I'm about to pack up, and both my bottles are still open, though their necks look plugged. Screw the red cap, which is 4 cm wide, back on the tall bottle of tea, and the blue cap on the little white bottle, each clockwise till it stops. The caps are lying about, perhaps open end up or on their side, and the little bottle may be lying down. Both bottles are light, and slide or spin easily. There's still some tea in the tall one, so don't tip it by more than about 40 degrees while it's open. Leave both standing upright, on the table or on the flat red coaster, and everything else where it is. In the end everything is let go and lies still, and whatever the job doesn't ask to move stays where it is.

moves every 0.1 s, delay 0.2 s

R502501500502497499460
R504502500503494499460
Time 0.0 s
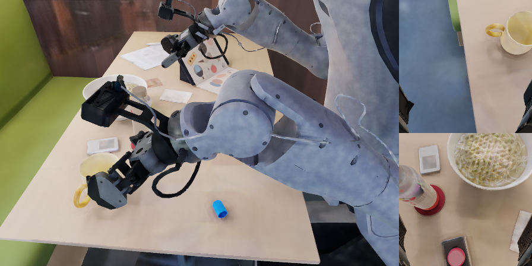C537 R471591465417556493494503600121e594590469 L462589346420557520524501597121e585586327

R507504503506490498460
R511507504508487496465
R512508505509486495478
R512508505510485496491
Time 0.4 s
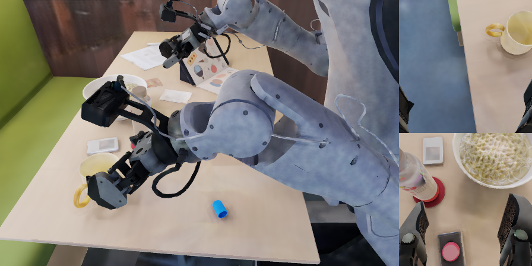C537 R474593465421560485479496598064e595589475 L462589346420557520524501597121e585586327

R512508506510485496500
R512509506510485495500
R512508506510484495500
R511506506509484496500e499484534
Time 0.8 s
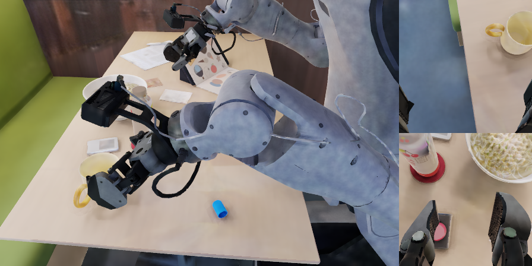C537 R480596465430567476456485589055e596586485 L462589346420557520524501597121e585586327

R510506506509485496500e498482535
R512508506511485496500
R512508504510484496500
R512508503509484495500
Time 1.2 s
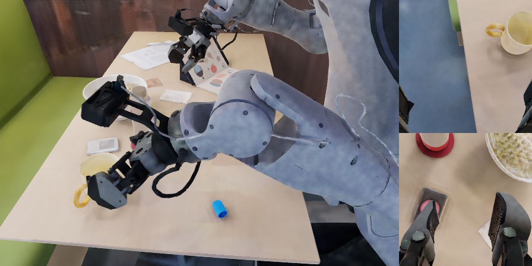C537 R485599467440575471436477573055e595580497 L462589346420557520524501597121e585586327

R511507505510485496500e493472535
R511507504510484496500e493467538
R513509506511483495500
R512508505510484496500
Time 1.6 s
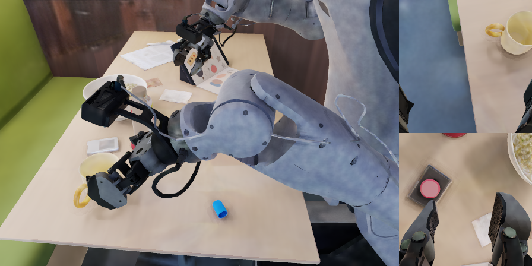C537 R490602468453582468419474552055e592571508 L462589346420557520524501597121e585586327

R511507504510485496500e489470524
R511507504510484495500e487466526
R512507507511484495500
R511507505510484496500
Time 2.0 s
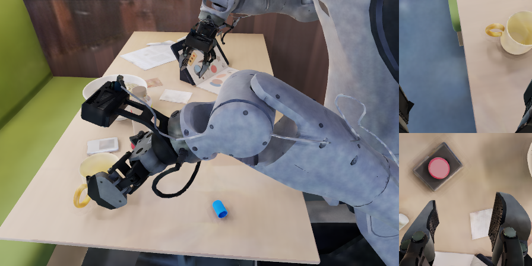C537 R496606469467590471407474524055e588560517 L462589346420557520524501597121e585586327

R511507503509484496500e488480511
R511506503509485496500e484468516
R511506507510484496500
R511506508510484496500
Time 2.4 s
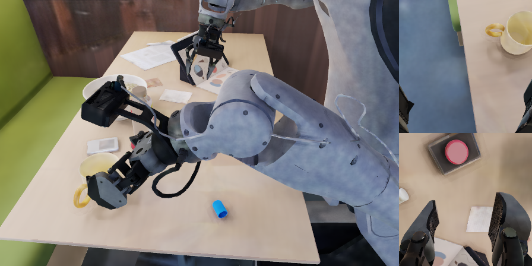C537 R501609469480595476402479498055e581549523 L462589346420557520524501597121e585586327

R510505509511485496500
R509504509511484497500
R508503508511483497500e472453503
R510504510512481497500e469450499
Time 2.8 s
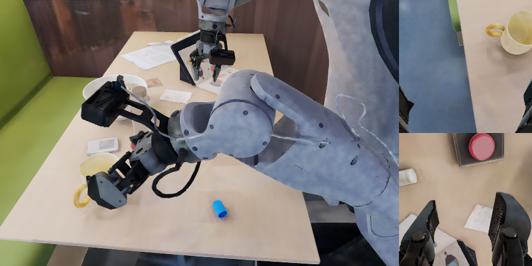C537 R506612470489598483404485478055e574536527 L462589346420557520524501597121e585586327

R511505511513479497500e467449495
R513505512514477496500e466449491
R513505513513477498500e473455490
R511504512510478500500e482466491
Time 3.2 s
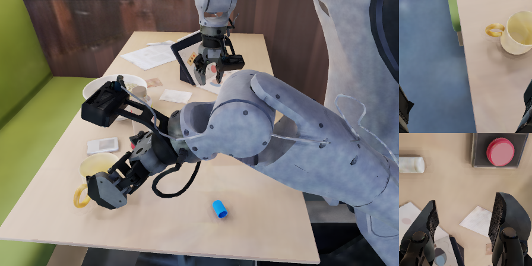C537 R510615471497600492411493455055e565523526 L462589346420557520524501597121e585586327

R510504506505481501500
R511505503502481502500
R514507502501482502500
R514507502501482502500e502488500
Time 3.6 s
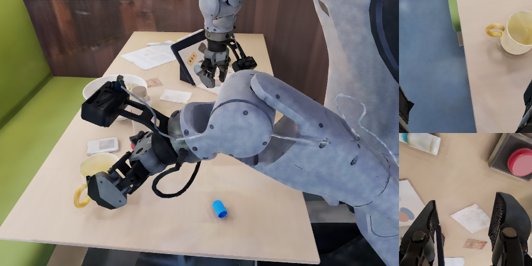C537 R514618474495600501429497430055e560513524 L462589346420557520524501597121e585586327

R514507501501482502500e498483497
R513505504502481502500
R513506503501481502500
R513507502501482502500
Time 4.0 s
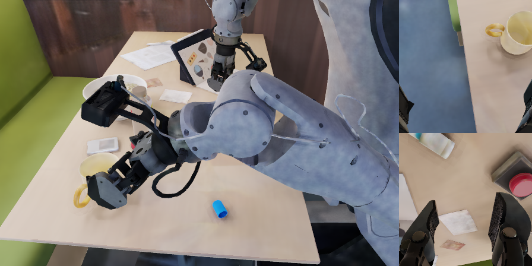C537 R519621475491600501451496413055e561509524 L462589346420557520524501597121e585586327

R513507502501482501500e489479491
R513506502501482501500e486477488
R513506506503481502500
R514507504502481502500
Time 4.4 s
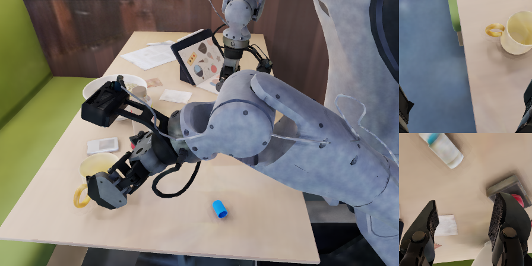C537 R524623476488599498476496403055e559504522 L462589346420557520524501597121e585586327

R514507503501482502500
R513506503501484501500
R509504503501489500500
R507503502501491501500
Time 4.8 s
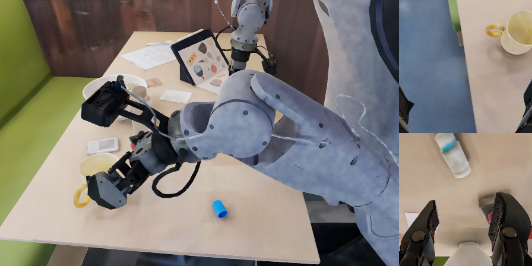C537 R528626477485599496503497400055e556499519 L462589346420557520524501597121e585586327

R507503501501491501500
R508503501501491500500
R507503501501492501500
R507504501501492501500
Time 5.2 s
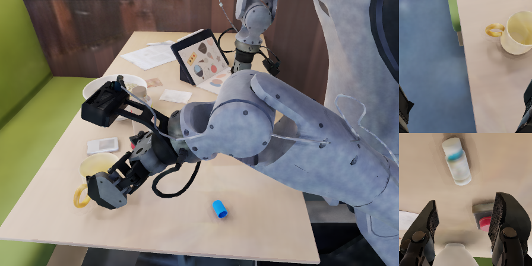C537 R530627478483598496517499402055e553497517 L462589346420557520524501597121e585586327

R508504501500492500500e491496493
R506502501500496499500
R503501502
hold
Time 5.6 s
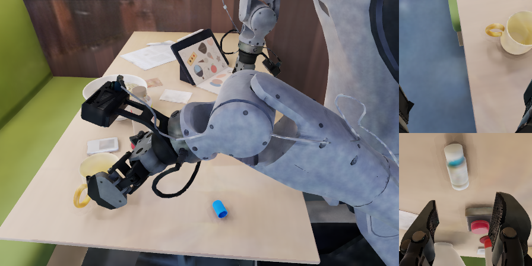C537 R532628478483598495525499403055e552496516 L462589346420557520524501597121e585586327

hold
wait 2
R500504501500498500500
R499508502500497500500
R497516504500495500500
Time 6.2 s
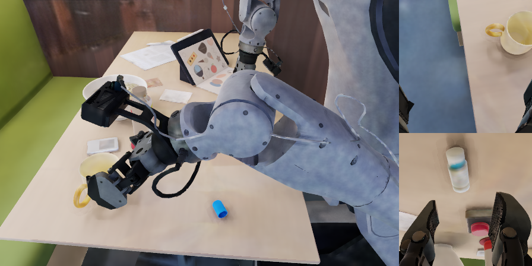C537 R532630478484598494527499404055e550497515 L462589346420557520524501597121e585586327

R496520505500494501500
R498514504500496500500
R500512501
R499513501
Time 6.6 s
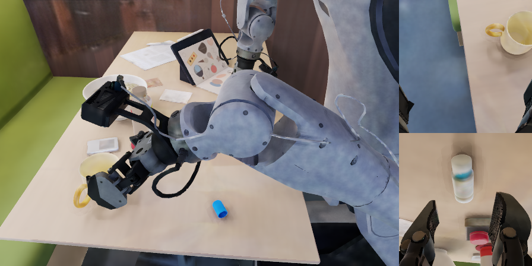C537 R531636480484598493532499405055e547501514 L462589346420557520524501597121e585586327

R500512501500498500500e487509493
R500510500e488506492
R500509501
R501508500
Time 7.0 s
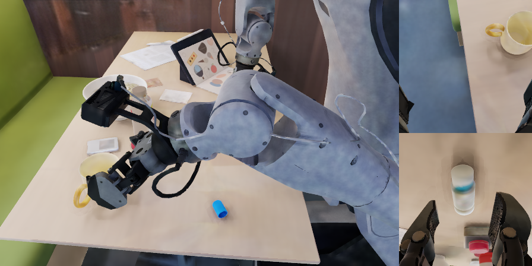C537 R531640480484598493534499406055e544505513 L462589346420557520524501597121e585586327

R500507500
R500505500
R500504500500500500486
R499505499500500501486
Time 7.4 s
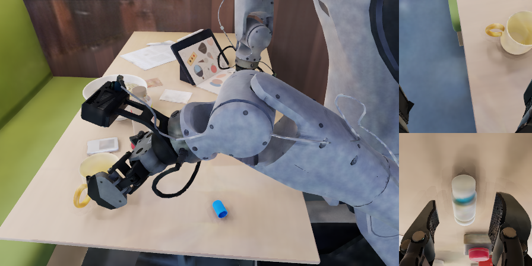C537 R531643480484598493534499406055e542507512 L462589346420557520524501597121e585586327

R499504500500500501492
Re496500497
Re496499496
hold
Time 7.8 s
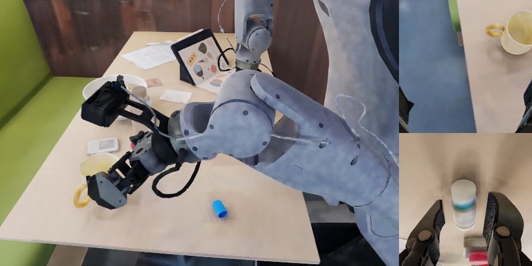C537 R531644480483598493534499406042e542508512 L462589346420557520524501597121e585586327

hold
hold
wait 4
R500500499500500500460
R500500500500500500460
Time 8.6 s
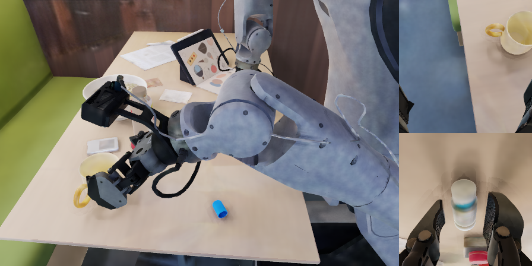C537 R531644480483598493534499406035e541508511 L462589346420557520524501597121e585586327

R500499500500500500473
R500499500500500500477
R499499499500500500476
R500500499500500500476
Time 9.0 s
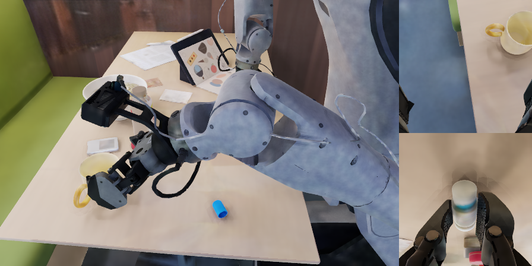C537 R531643480483598493534499406024e541506511 L462589346420557520524501597121e585586327

R500494499
R500488499
R498483497498503498490
R497481493496505496490
R493487488494509494490
R493494484492512492490
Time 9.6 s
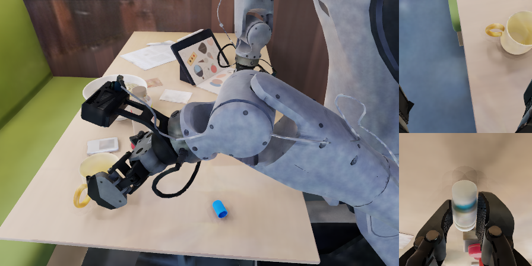C537 R531638478488599490528493404025e543503512 L462589346420557520524501597121e585586327

R490497481491512492490
R490498481490512492490
R491499481490512491490
R491500482491513491490
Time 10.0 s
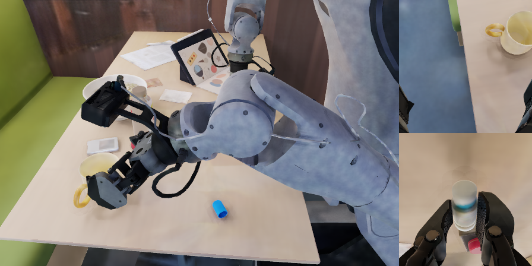C537 R529636470499597477509477403025e545503513 L462589346420557520524501597121e585586327

R491500482491513491490
R493500481490513491490
R492500481490513491490
R493500482490512490490
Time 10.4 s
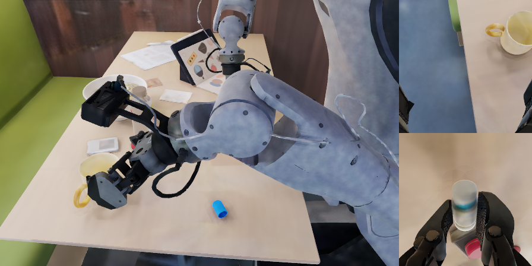C537 R527636463506593465489466407025e545507514 L462589346420557520524501597121e585586327

R493500482490512491490
R493500482491513491490
R494500482491513490490
R493500482490512490490
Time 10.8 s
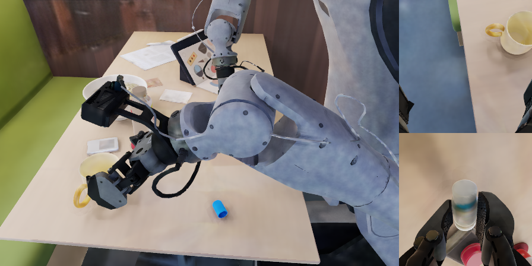C537 R524635455511586450466456417025e544513514 L462589346420557520524501597121e585586327

R493500482490512490490
R493500482491513491490
R494500481491513491490
R494500481490512490490
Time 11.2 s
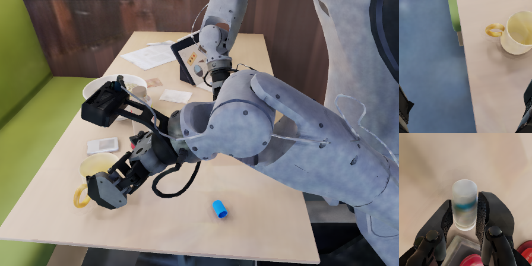C537 R521635447512576436445452432024e543519514 L462589346420557520524501597121e585586327

R494500482490512490490
R494501482490512490490
R495501481490512490490
R494501481491512491490
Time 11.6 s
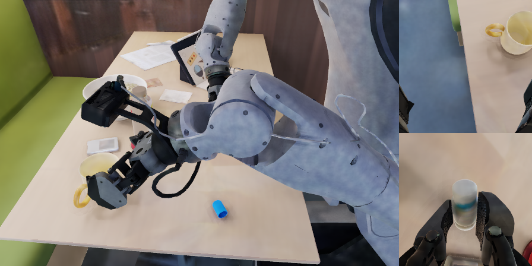C537 R519634439510563423427452451024e542525513 L462589346420557520524501597121e585586327

R494500481491512490490
R494499481490513490490
R495500481490513490490
R496500481490512490490
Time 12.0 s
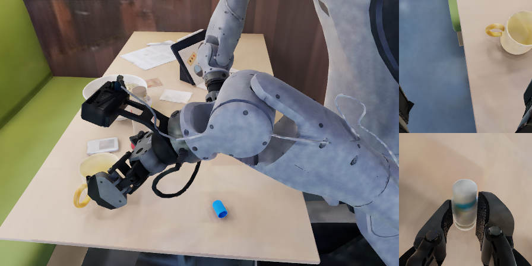C537 R516633431502551414413458473024e542532512 L462589346420557520524501597121e585586327

R495500481490512490490
R495500481490512490490
R495500481490512490490
R495500481491512490490e507521497
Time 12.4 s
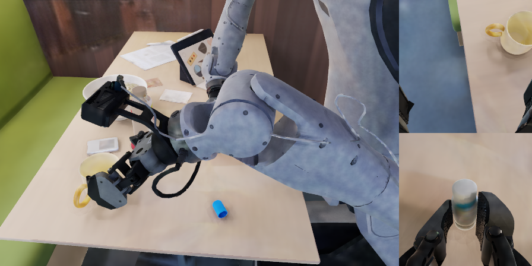C537 R513633423492538408405470496024e543540510 L462589346420557520524501597121e585586327

R495500481491512490490e508521497
R495500482490513490490
R496500482490512490490
R496500481490512490490
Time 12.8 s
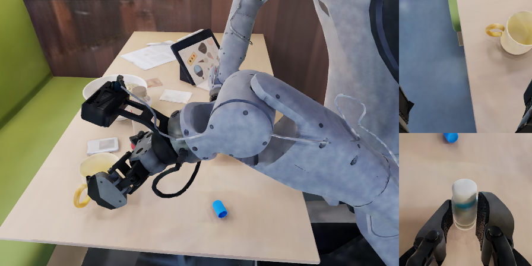C537 R510632414478526406403487519024e545548508 L462589346420557520524501597121e585586327

R497500488494507495490
R500504491496505496490
R496505491495506495490
R499504492496504497490
